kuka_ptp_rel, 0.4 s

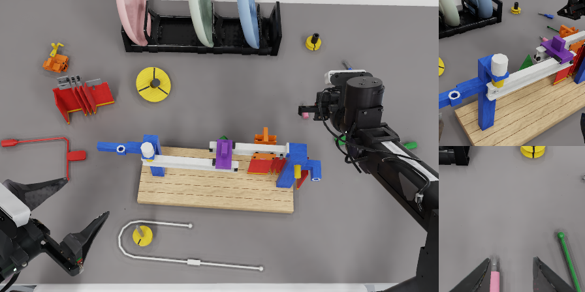R joints 4 92 54 3 -2 3, 460 -263 114, 78 6 -62, 6 -100 -3, 27. L joints -10 23 47 -48 30 6, 169 188 274, 70 -60 -38, -61 -78 11, 85. Camera -5 9 853, 42 -4 -91, 0 -100 4

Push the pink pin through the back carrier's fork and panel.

R: PTP_REL {A1 1.59, A2 2.58, A3 -2.61, A4 1.57, A5 0.78, A6 -0.21}
R: GRIP(26.8)
L: GRIP(85.8)
